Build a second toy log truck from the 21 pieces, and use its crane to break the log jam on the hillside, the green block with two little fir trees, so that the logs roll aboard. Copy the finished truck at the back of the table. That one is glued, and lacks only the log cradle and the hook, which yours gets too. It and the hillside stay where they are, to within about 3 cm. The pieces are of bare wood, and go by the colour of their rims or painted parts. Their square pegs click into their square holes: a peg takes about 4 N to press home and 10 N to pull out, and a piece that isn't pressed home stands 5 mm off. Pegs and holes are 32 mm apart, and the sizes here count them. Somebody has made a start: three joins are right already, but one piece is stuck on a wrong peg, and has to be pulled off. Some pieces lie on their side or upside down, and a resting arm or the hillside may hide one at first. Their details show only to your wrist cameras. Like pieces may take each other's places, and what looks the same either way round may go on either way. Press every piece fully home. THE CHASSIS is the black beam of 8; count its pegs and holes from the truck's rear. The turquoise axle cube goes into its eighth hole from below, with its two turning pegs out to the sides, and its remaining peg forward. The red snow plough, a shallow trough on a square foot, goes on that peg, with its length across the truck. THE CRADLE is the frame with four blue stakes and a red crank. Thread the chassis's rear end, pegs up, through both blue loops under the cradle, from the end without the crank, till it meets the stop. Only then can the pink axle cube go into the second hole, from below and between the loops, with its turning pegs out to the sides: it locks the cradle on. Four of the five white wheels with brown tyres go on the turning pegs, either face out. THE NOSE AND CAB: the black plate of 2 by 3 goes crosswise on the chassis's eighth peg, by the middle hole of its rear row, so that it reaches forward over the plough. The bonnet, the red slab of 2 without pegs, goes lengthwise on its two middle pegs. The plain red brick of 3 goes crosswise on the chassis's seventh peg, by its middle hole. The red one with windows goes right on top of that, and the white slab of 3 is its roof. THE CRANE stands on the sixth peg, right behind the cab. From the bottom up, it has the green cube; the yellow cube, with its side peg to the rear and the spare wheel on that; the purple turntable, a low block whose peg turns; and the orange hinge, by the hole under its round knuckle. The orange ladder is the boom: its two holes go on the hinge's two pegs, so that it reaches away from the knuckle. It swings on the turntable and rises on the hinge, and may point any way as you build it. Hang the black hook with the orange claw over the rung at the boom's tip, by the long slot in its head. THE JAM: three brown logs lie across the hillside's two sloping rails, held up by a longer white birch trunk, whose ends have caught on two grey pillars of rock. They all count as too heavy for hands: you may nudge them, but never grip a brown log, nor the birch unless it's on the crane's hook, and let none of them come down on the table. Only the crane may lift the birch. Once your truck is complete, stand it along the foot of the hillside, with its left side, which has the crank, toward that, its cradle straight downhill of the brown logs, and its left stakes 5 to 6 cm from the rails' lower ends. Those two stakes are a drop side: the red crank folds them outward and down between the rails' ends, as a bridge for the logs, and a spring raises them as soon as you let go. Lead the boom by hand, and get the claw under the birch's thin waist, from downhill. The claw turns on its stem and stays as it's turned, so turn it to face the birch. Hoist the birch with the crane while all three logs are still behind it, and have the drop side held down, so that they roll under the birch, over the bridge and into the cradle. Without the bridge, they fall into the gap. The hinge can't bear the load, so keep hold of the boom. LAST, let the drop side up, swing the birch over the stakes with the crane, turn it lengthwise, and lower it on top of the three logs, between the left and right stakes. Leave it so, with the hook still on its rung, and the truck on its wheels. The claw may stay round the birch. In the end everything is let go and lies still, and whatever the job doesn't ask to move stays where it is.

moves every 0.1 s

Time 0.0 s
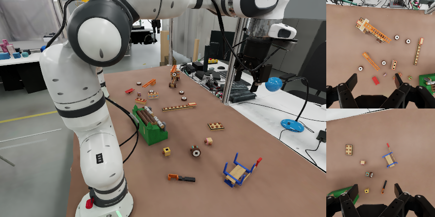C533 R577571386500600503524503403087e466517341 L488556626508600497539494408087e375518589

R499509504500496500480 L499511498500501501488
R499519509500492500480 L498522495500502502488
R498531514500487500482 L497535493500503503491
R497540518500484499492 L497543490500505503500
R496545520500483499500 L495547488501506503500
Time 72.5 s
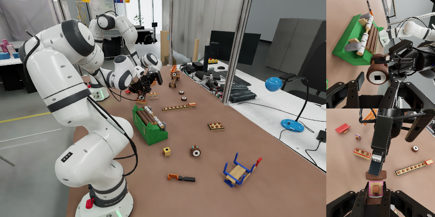C533 R464636503521584550598481490032e422531373 L463635509471530409476406476064e401529583

R531473487496520508490 L501502501500500500524
R539480484496525509490 L502501505500500500514
R542488483495527509490 L503500508500500500505
R542499483495528508490 L504498514
R541507484495529507490 L505496519
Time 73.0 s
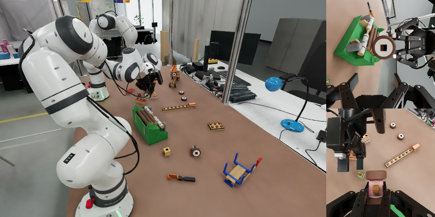C533 R478631497522589540594493465032e423529371 L464635511472530409477406476084e401528584

R542515486495529506490 L507493526
R544521487495529505490 L507489531
R535518493496523503490 L506489526500503500500
R532523495496522502490 L505489524500503500500
R530528495496522503490 L503490521500503501500
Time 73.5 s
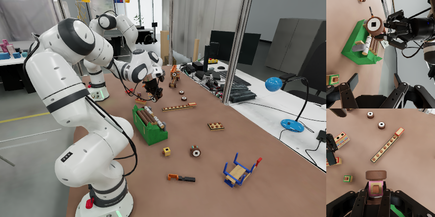C533 R490638491523592530581499442032e423532376 L467634519474531408476406475084e400528586

R528529496496520502490 L502491517500503501500
R530534495496520502490 L501492513500503501500
R530537496496521503490 L499494508500503501500
R530540496496521503490 L498495505500504502500
R530543496495520503490 L497496504501504502500
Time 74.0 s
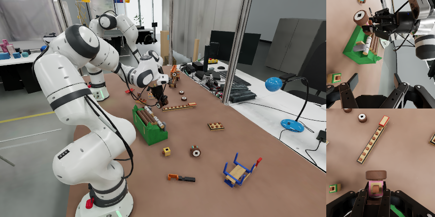C533 R500649487523595523568501426032e424538384 L468632522474530408476406476084e400528587

R528544497496519502490 L498496504501503502500
R525542498496517502490 L498496504501503502500
R521538500496515502490 L498497504500503502500
R516533501497512501490 L498497504500503502500
R512529503498510501490 L498497504500503501500
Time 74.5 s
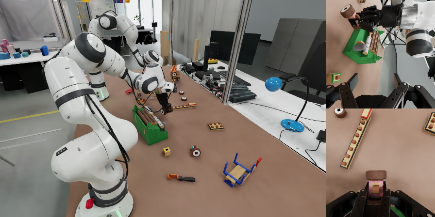C533 R507661484523596517556501417032e425545392 L468632522473530409476406476084e400528587

R509525504498508500490 L498497504500503501500
R508522504498507500490 L498497504500503501500
R507519504498506500490 L498497504500503501500
R507515504499506500490 L498497504500503501500
R507515504499506500490 L499497504
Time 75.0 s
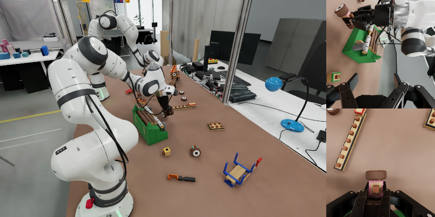C533 R508666484523596515554501416032e425548395 L468632522472530409476406476084e400528587

R507515503499506500490 L500498503
R507517503499506500490
R507516503499505500490
R506513504499505500490 L501502499
R506511504499505500490 L501502498
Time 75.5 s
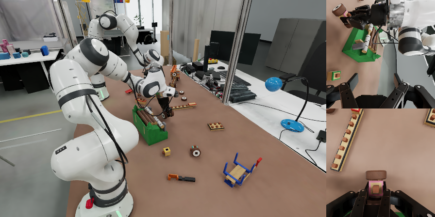C533 R509668484522596514552501415032e426549396 L468631523471530409476406476084e400528587

R505509504499504500490 L501502498
R505508504499504500490 L501502498
R504508504499504500490 L501502498
R504509504499504500490 L501502498
R504509503499504500490 L501502499
R504509503499504500490
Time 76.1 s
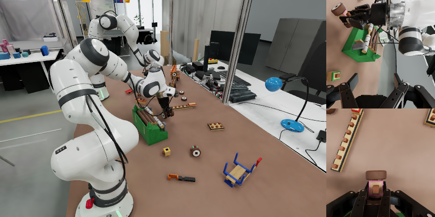C533 R509668484522596515552501415032e426549396 L468631523471530409476406476084e401529587

R505509503499504500490
R505509503499504500490
R505509503499504500490
R504509503499504500490
R504508503499504500490
R504508502498503499490
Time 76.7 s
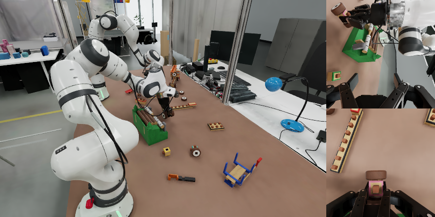C533 R509669484522596515551501414032e426550397 L468631523471530409476406476084e401529587

R503507502498503500490
R502506502498503500490
R502506501499503500490
R503505501499503500490
R503505500499503500490
R503505500499503500490
R503505501499503500490
R503505501499503500490
R503505501499503500490
R503505501499503500490
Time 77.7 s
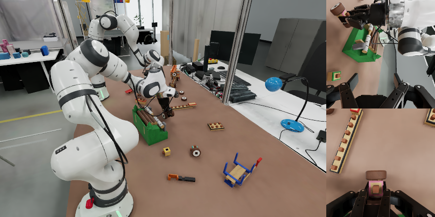C533 R509669485523596514551501414032e426551397 L468631523471530409476406476084e401529587

R503505501499503500490
R503505500
R502503500
R502501500
hold
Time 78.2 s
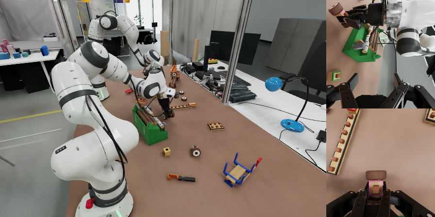C533 R510671485523596513549500413032e425553399 L468631523471530409476406476084e401529587

hold
R500498500
R500498499
R501498499
R501498499
R501498499
R501498499
R501498499
R501504499
R500510499499500500490
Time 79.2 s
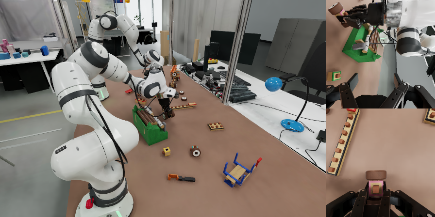C533 R510671485523597513548500413032e425553399 L468631523471530409476406476084e401529587

R500510499
R500513500498499500490
R499514501
R499513502
R499513502
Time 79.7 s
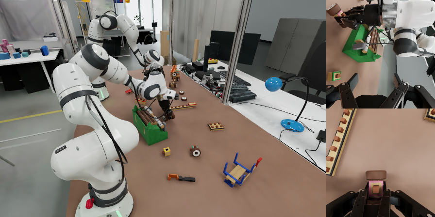C533 R510674484523597511548498412032e425556400 L468631523471530409476406476084e401529587

R499512502499500501490
R498509502
R498508502
R498508502
R498508502
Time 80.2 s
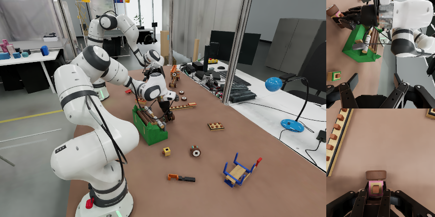C533 R511677484523597510548497412032e425558401 L468631523471530409476406476084e401529587

R498508502
R498506502
R498505502
R498503502
R498503502
R498502502
R498502502
R498502502
R498502502
R498502502
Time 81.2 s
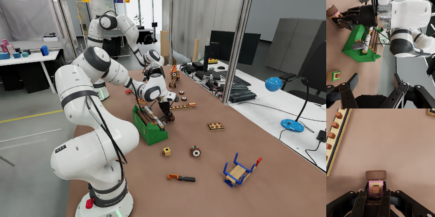C533 R510678484523597509548497412032e425558402 L468631523471530409476406476084e401529587

R498502502
R499501502
hold
hold
R500500500500499500532
R500499499500499500532
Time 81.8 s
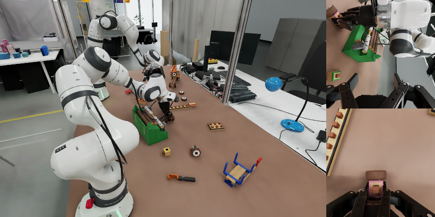C533 R510679485522597510548498412032e425558402 L468631523471530409476406476084e401529587

R500499499500499500532
R500499499500499500525
R500494499500499500516
R499490499500499500507
R497483498
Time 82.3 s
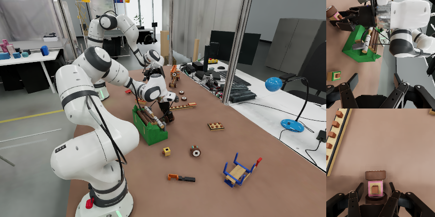C533 R510679485522597510548498412064e425558402 L468631523471530409476406476084e401529587

R496477496
R493467494
R490461491
R487460487
R486463483
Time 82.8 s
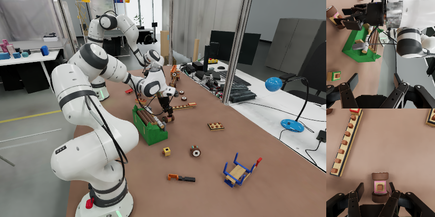C533 R510669487523597512549499413064e424555399 L468631523471530409476406476084e401529587

R488474482
R491485481497501501500
R494493482497501501500
R496496482497501501500
R496496483497501501500
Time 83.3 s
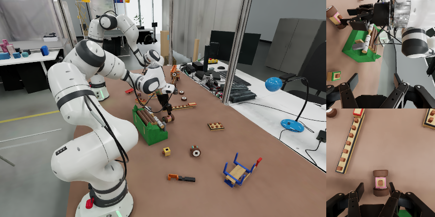C533 R508665487522597512549500413064e423552397 L468631523471530409476406476084e401529587

R496495485
R495495485
R495495486
R495495486
R495495486
R495495486
R495495486
R496495487
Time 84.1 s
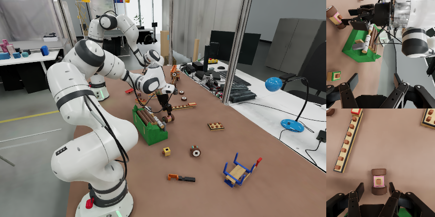C533 R508665485522597511549498413064e423551396 L468631523471530409476406476084e401529587

R496496491
R497497494
R499499497
R500499498
hold
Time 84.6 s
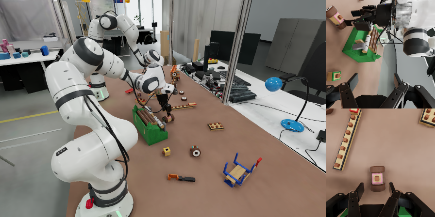C533 R507664483521597510549498413064e422550395 L468631523471530409476406476084e401529587

hold
R504493492498497500511 L507503504503502498492
R508486484495494501511 L513507507505504496492
R514481473493490503510 L524511513509507492494
R517479466491486506500 L532516519512511490500
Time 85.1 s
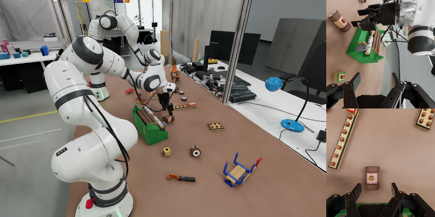C533 R510661478521598505553493415075e423547394 L471632524471536411471408472076e401529587

R515483468492486506500 L532517519512511491500
R516486466493484507500 L535520520512512491500
R517489465494482507500 L537524521512512491500
R517491467495483506500 L535524519512512492500
R519492465495482506500 L537525520512512492500
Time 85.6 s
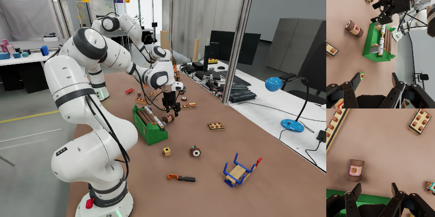C533 R516655464514599499567489426076e429540389 L482636531468552421456418464076e406532586

R519493464495481506500 L538525521513513491500
R518494467496482505500 L536524521512512492500
R520495465497482505500 L538524522512512491500
R521496464497481504500 L539525523513512491500
R520497467497482504500 L537525522512511491500
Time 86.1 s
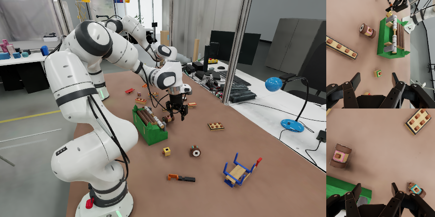C533 R523654450510599494581488442076e435534384 L494642537467567433442430459076e412537585

R522499466497481504500 L538525523513512491500
R523500465497480504500 L539526524513512491500
R523500468498482503500 L537524523513511492500
R524502467498482503500 L539525524513511491500
R526503467498481503500 L540526525513512491500
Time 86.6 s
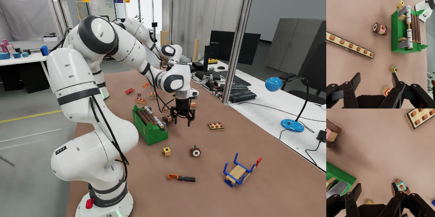C533 R530655435506599489592491461076e442530381 L505647543470579447429444457076e417542583

R525504470498482502500 L538525524513511492500
R527505469497482502500 L539525525513511491500
R529507468496481502500 L541526526514511490500
R527507472496482501500 L538524524513511491500
R528511471495482502500 L539525525514511491500
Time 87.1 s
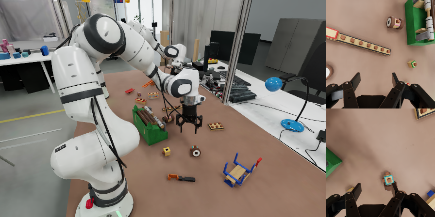C533 R536657421503599484598493479076e447528379 L516652549475588460418459459076e421547581

R527514471494482503500 L541526527514511491500
R525514476494484503500 L537525525513510492500
R524515480494487503500 L540526527514511491500
R522515483494488503500 L543527529515511490500
R519513489495491501500 L537524526513510491500
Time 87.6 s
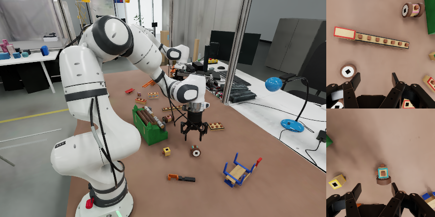C533 R542662410500597477600500496076e453529381 L530658556485596478409478465076e426554578

R519511493495492500500 L536523525513509492500
R518508497496494499500 L534522524512509493500
R518507499496494499500 L532521524512508493500
R518506500496495499500 L529520522511507494500
R517504501497496499500 L525519520509506495500
